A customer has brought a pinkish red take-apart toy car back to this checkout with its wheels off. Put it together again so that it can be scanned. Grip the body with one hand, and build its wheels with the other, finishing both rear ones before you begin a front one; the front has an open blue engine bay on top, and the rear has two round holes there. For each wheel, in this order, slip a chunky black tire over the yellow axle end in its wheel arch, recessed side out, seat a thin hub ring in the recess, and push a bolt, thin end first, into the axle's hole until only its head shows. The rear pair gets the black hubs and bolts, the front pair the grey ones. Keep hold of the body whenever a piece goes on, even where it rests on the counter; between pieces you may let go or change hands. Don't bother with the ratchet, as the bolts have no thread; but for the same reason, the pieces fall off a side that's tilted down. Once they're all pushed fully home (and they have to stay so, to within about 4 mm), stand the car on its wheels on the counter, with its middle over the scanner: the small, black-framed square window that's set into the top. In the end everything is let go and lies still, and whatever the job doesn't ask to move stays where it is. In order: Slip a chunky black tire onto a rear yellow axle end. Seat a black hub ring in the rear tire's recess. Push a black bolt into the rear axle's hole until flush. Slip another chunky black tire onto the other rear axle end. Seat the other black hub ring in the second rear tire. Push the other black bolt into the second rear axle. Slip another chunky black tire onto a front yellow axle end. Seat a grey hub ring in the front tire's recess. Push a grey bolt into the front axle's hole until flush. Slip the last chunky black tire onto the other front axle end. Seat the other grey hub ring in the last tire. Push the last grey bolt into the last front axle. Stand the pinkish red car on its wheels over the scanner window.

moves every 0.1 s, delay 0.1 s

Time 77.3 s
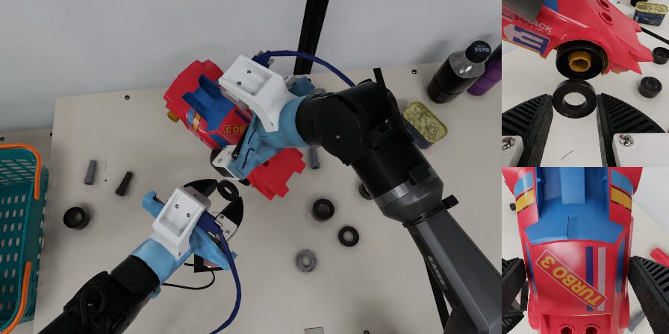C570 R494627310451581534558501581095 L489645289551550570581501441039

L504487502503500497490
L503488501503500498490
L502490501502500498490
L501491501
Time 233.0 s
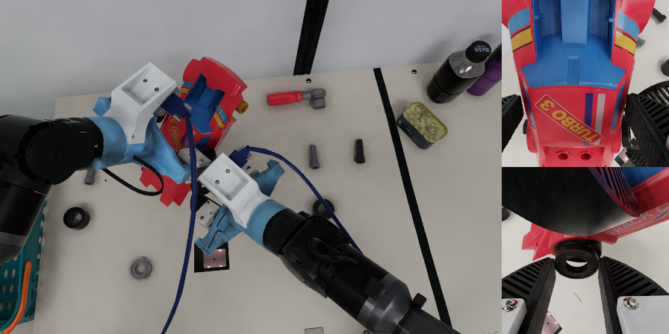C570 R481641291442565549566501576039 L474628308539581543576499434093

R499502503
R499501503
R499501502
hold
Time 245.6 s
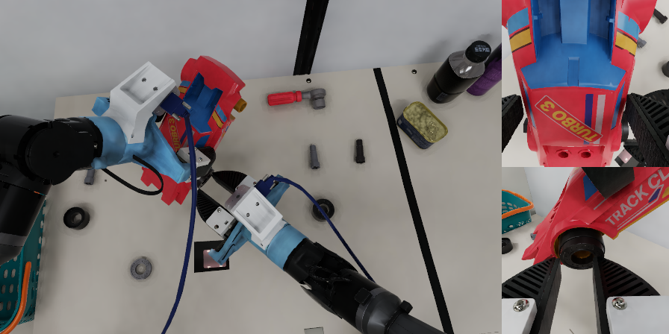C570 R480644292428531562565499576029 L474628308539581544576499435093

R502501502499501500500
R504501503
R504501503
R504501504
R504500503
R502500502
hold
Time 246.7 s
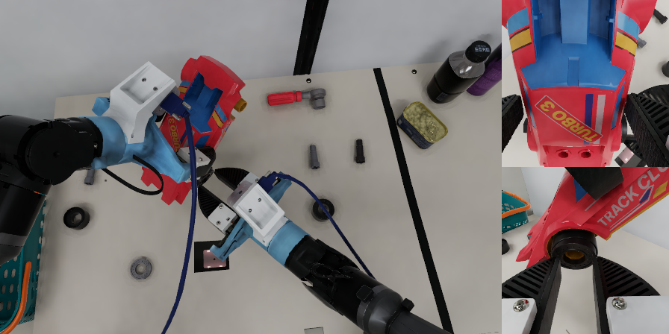C570 R481644293428531562566500575029 L474628308539581544576499435093

R499499501
hold
R499500501
hold
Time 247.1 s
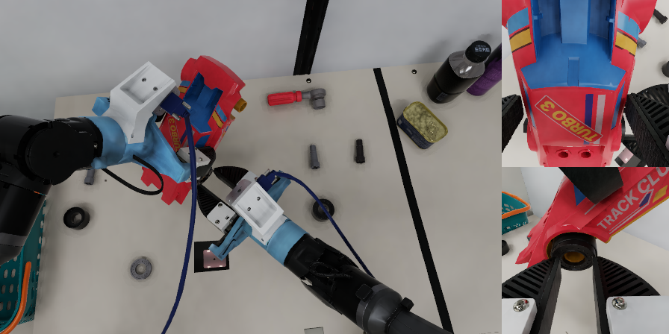C570 R481644294428531562566500575029 L474628308539581544576499435093

hold
hold
hold
R499501500499499499500
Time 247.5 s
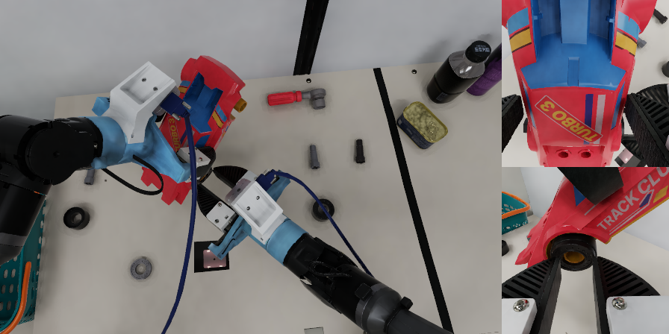C570 R481644294428531562566500575029 L474628308539581544576499435093

hold
R497500500
R496500500
R496500500
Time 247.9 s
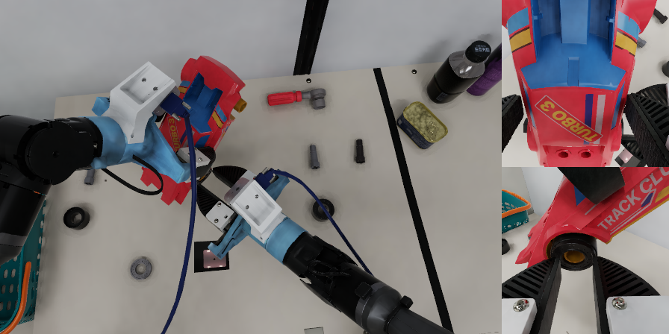C570 R480644294428532562565500576029 L473628308539581544576499435093

R496500501
R496500501
R497500501
R497500501
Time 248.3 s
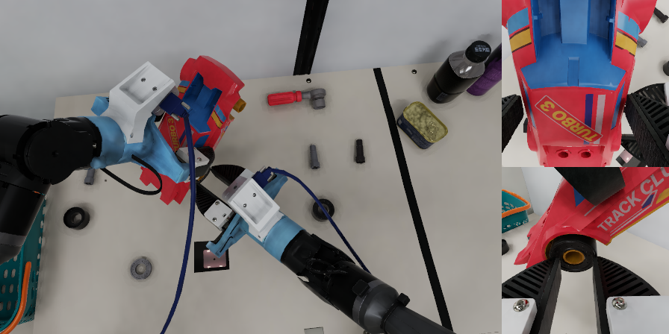C570 R479644294428532562565500576029 L473628308539581544576499435093

R498500500
hold
L502500499
R501500499 L502500499
R503500497
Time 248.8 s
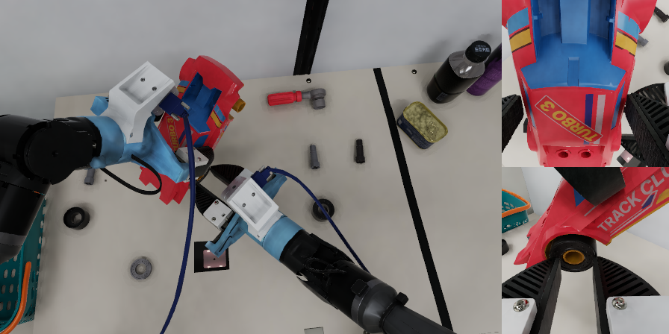C570 R479644295428532562565500576029 L473628308538581544576499435093

R508501494
R512501491
R514502488
R514501487
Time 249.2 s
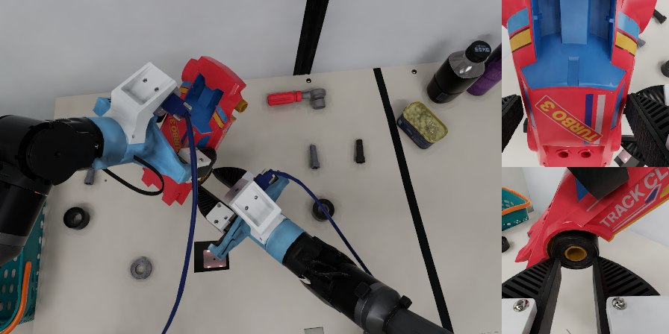C570 R481645293429533561565500576029 L474628308540581544576498435093

R510500491 L496500502
R506498495 L496500501
R504496497 L497500501
R503496498 L498500501
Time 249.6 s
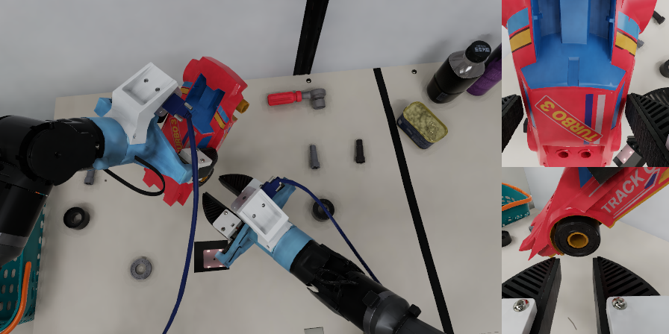C570 R483646291429534561565500576029 L474628308540581544576498435093

R503496498 L498500501
R503497498 L498500501
R503497499
R502499499
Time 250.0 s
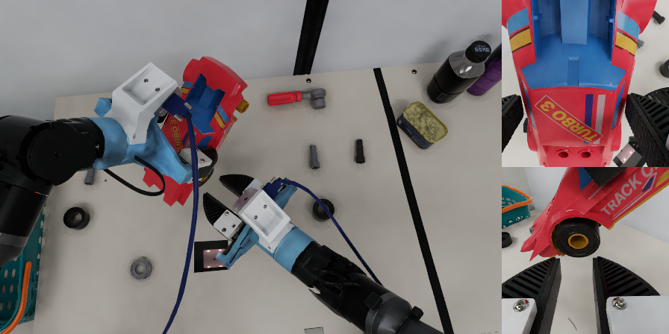C570 R484645290428533562565500576029 L474628308540581544576498435093

hold
hold
hold
hold
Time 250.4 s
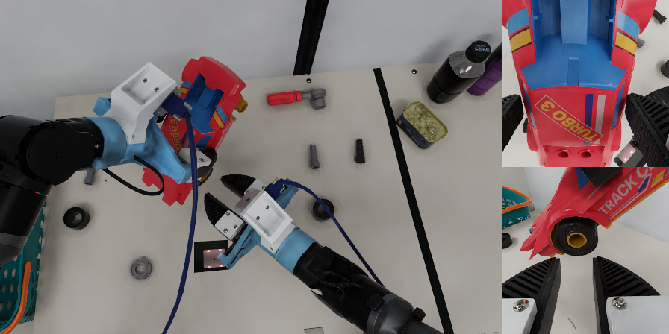C570 R484645290428532562565500576029 L474628308539581544576498435093

hold
R507502494
R514504487
R528507497499506499500
R538508510499511498500
R545509523499516496500
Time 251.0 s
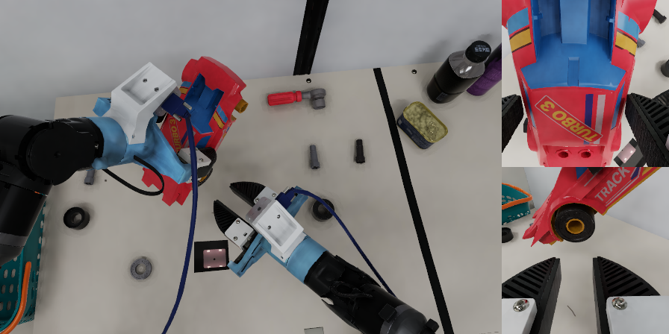C570 R491646289431533564568499573028 L474628308539581544576498435093

R550510528498519496500
R554512534496522495500
R557515537495524494500
R559517537493525493505
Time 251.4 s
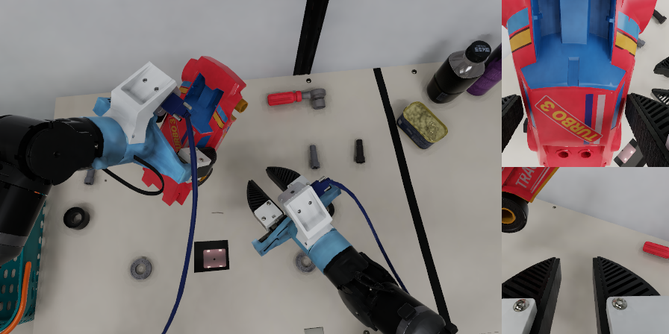C570 R508649299449536578583497556028 L474628308539581544576498435093

R560517536492525494500
R561519533490524495505
R563521530489524496500
R562522524487523497500
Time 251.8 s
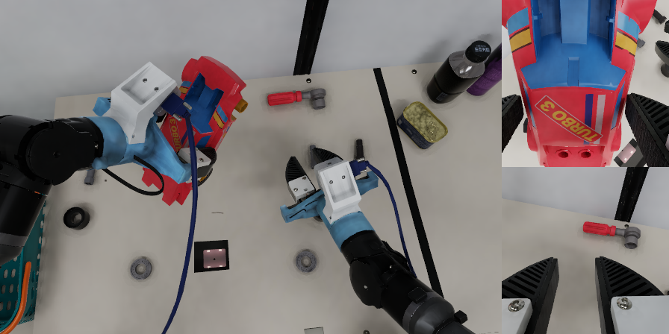C570 R528653311475544586595495531034 L474628308539581544576498435093

R562523520486523499500
R556526516486521501506
R551529513487519502506
R543531509488516503500
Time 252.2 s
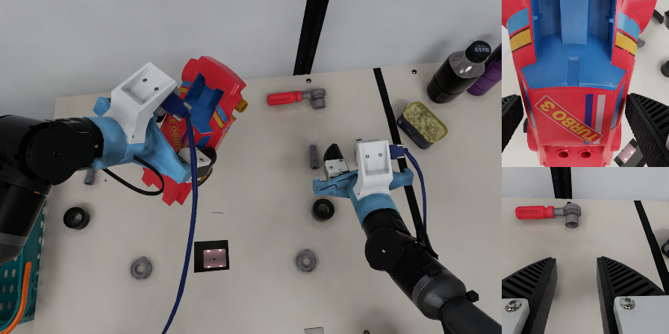C570 R549660317498555583600496505039 L474628308539581544576498435093

R539532508488514504500
R523530505491508503500
R508528503493503503500
R498519501496500502500
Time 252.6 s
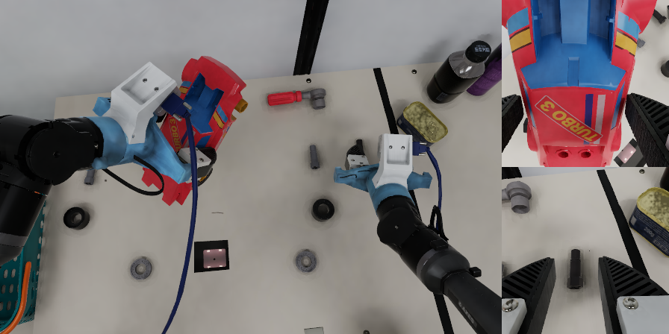C570 R560669318507563577600498492039 L474628308539581544576498435093

R496511501497500501500
R497506501
R498504501
R498503501
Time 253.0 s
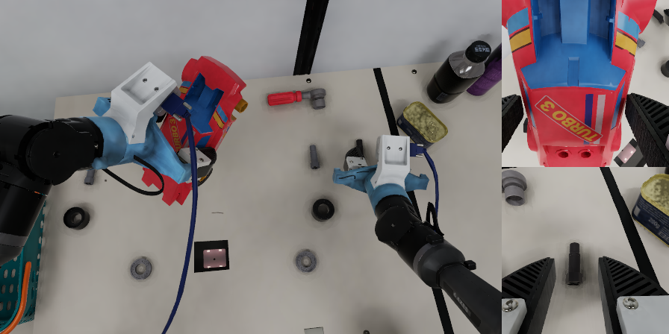C570 R560671318507564576600499492039 L474628308539581544576498435093

R497503502
R497502502
R497501501
R498501501
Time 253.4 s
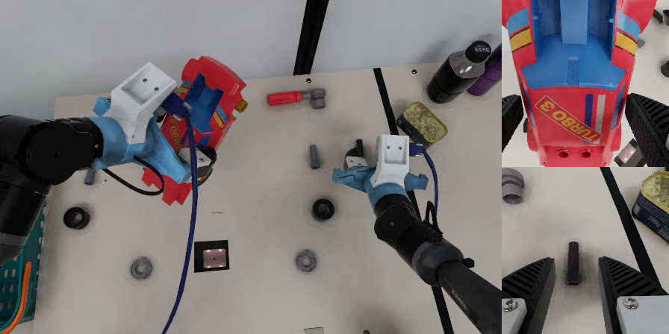C570 R559671318507565576600498492039 L474628308539581544576498435093

R498501500
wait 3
R497510501501498501500
R496519502501498502500
R497521501
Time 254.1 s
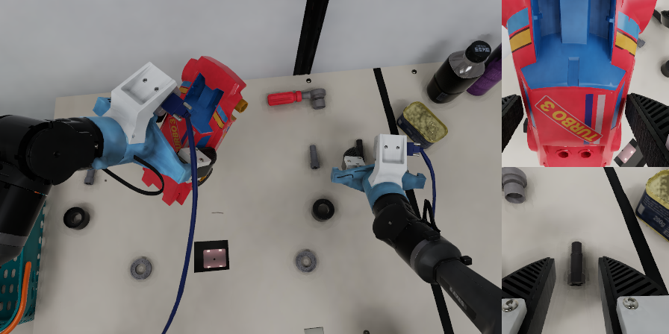C570 R558673319505565576600500494039 L474628308539581544576498435093

R500520499
R502514498
R503509499
R503505498
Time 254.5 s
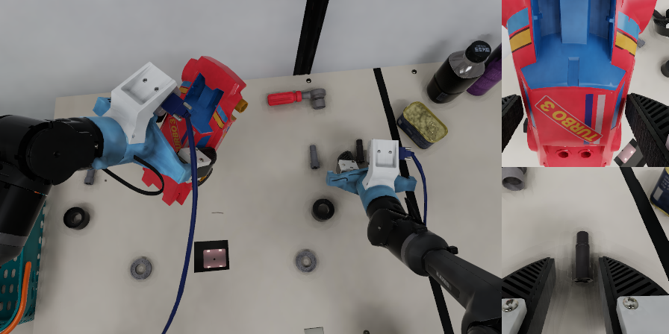C570 R557679319504565576600501494039 L474628308539581544576498435093

R503503498
R503502498
R503501497
R503501497501499499470
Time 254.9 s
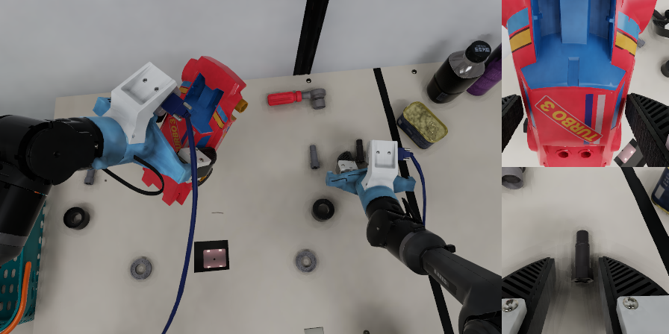C570 R557679319504565576600501494039 L474628308539581544576498435093

R503501497501499499470
R503501498501500499481
R503500499500501499488
R502500500500501500488
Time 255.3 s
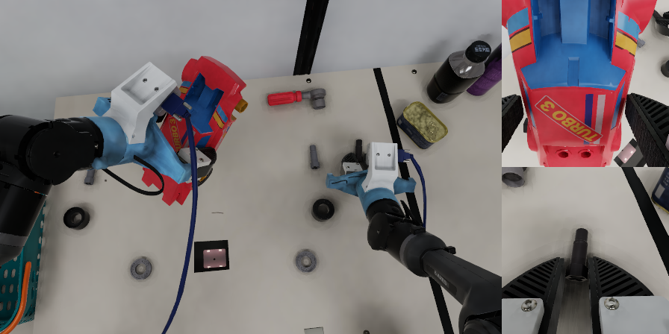C570 R557680319504564577600500495021 L474628308539581544576498435093

R501500500500500500488
R500490500
R500480500501500500490
R485467496506494498490
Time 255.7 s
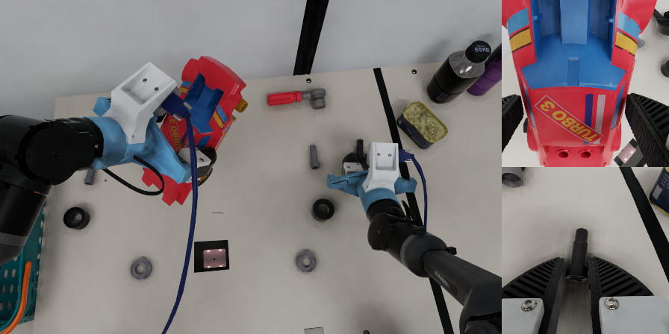C570 R558678318504564576600499495021 L474628308539581544576498435093

R471459493511488497490
R456458487515482496490
R449461482516478496490
R441465477517475498490
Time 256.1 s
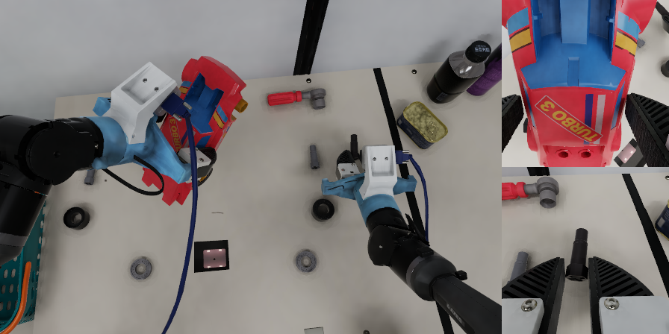C570 R548666315494554584599496510021 L474628308539581544576498435093

R435468473518473501490
R432472466517471504490
R430474461515470506490
R433476455512470508490
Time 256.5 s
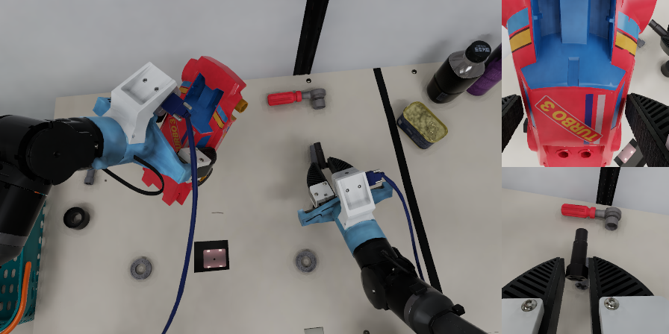C570 R528659304467539586592493539021 L474628308539581544576498435093

R435478451510470509490
R441480453508472510490
R444481456506475509490
R449483463504479508490
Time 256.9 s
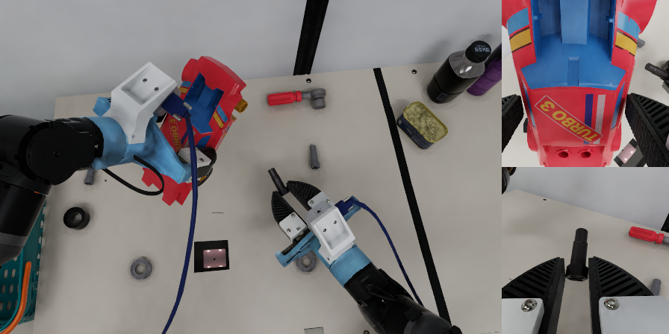C570 R509654290439528574576497565021 L474628308539581544576498435093

R453485469502482507490
R458486486502488505490
R460487501501493504490
R472489508501497502490
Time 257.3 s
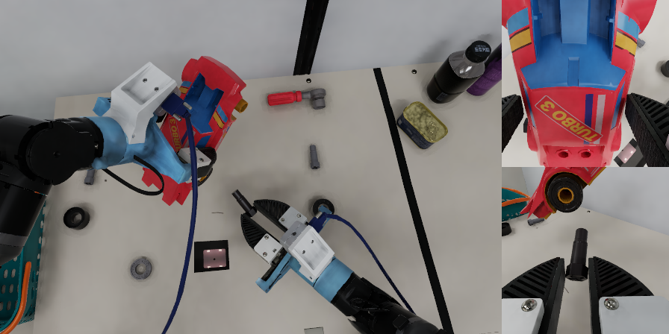C570 R495651283426523563565500576021 L474628308539581544576498435093

R485493507
R495498503
R497500502
R497499502
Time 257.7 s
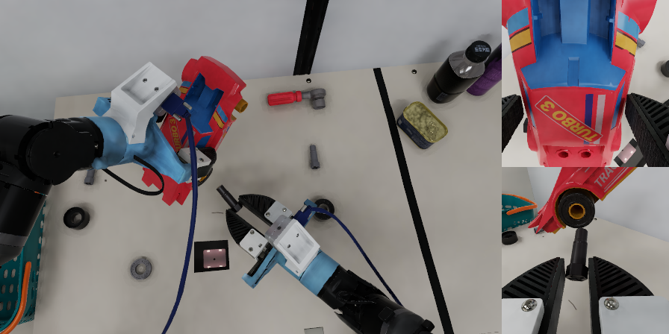C570 R492649284425522563565501576021 L474628308539581544576498435093

R497498502
R497499501
R498499501
hold
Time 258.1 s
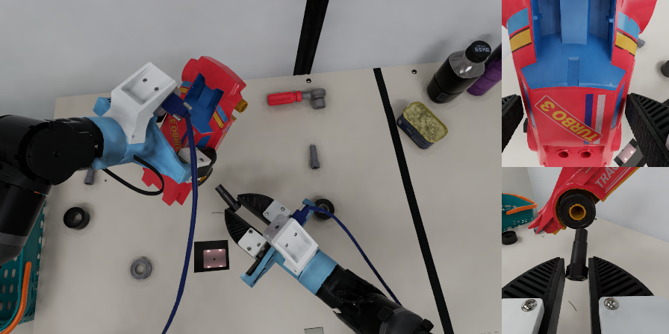C570 R491649284425522563565500576021 L474628308539581544576498435093

hold
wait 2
R500498501501499500490
R500496502
R500495501501498500490
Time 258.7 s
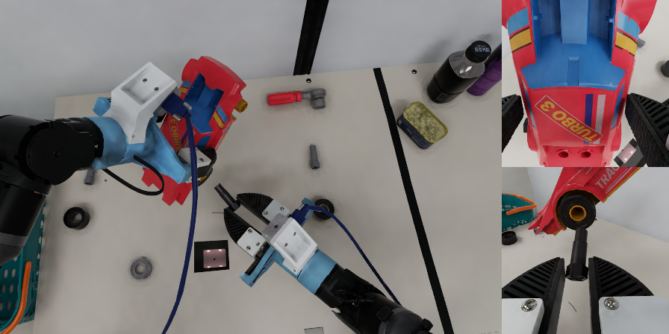C570 R491649284425522563564500577021 L474628308539581544576498435093

R499494501501497499490
R499493500502496499490
R499491500502496500490
R499490500502496500490
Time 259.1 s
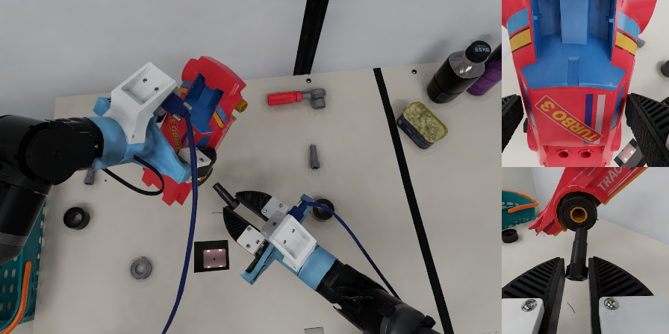C570 R491648285424523560562498579021 L474628308539581544576498435093

R499490500502496500490
R498491500502497500490
R497494501
R497495501
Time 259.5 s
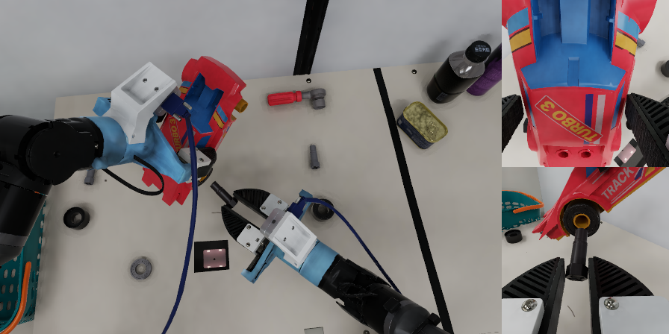C570 R490646285422523558559496581021 L474628308539581544576498435093

R497495502
R496497502
R496498502
R497499501
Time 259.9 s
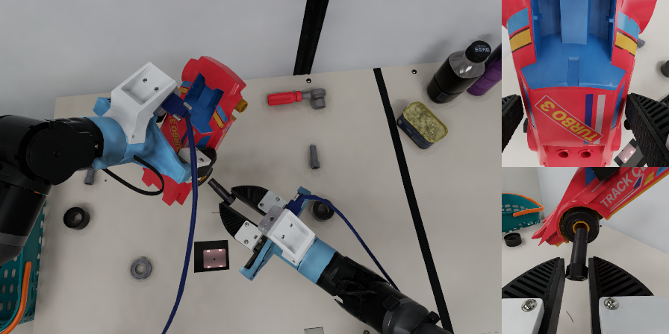C570 R489645286422522559559496580021 L474628308539581544576498435093

R497500501
hold
hold
hold
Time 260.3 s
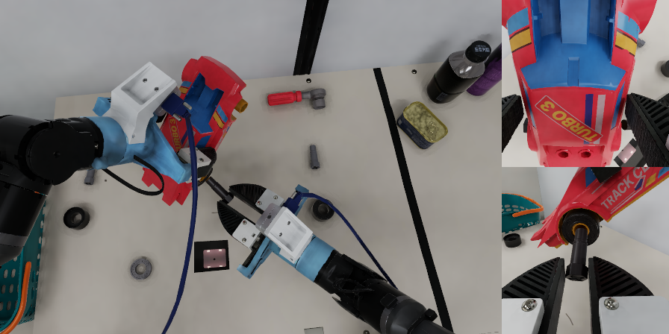C570 R488645287422522558559496581021 L474628308539581544576498435093

hold
R499499500
R499498502499499500490
R498498502
R497499501
hold
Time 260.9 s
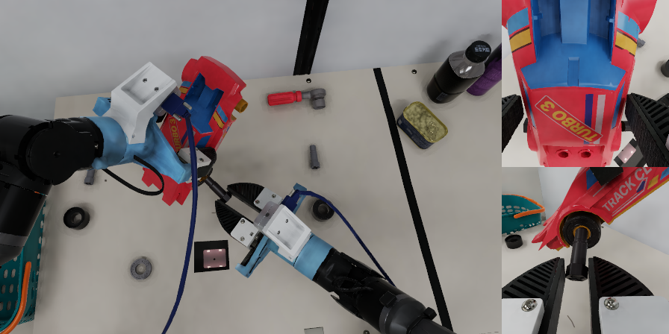C570 R487644287421522558559497581021 L474628308539581544576498435093

R499501501
R499503500
R499503500
R499503500
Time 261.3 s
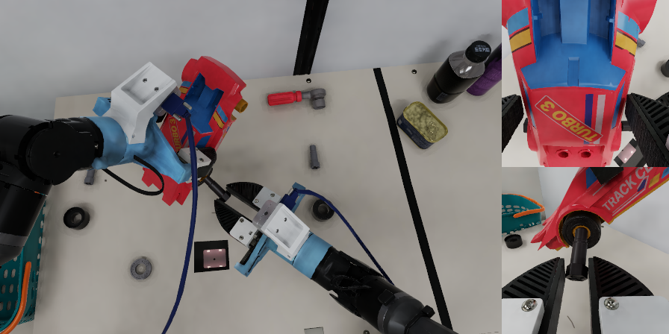C570 R487646287421523557559497581021 L474628308539581544576498435093

hold
R499498501499499499490
R498496502498499498490
R497494503496500496490
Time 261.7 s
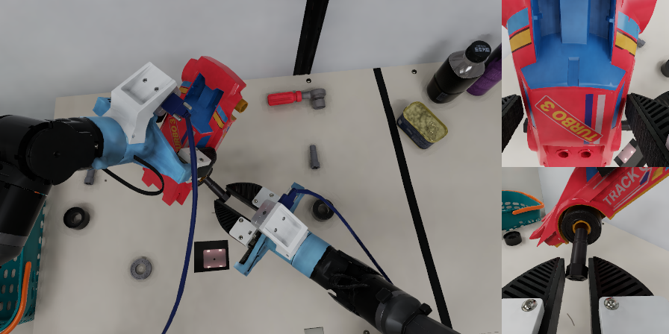C570 R486647288422525557558498581021 L474628308539581544576499435093

R497492502494500493490
R499493501496500495490
R500494500498500497490 L503500498
R500495500 L503500498
